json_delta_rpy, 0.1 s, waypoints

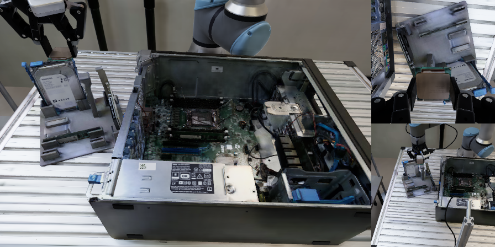R 343 -341 238, -10 -2 -99, 7 -100 1, 45. Camera 763 -112 477, -69 5 -72, 2 100 5

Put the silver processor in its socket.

{"arm": {"position": {"x": -8.0, "y": 73.2, "z": 48.5}, "rotation": {"roll": -0.7, "pitch": -1.2, "yaw": -15.0}, "grip": 0.39}}
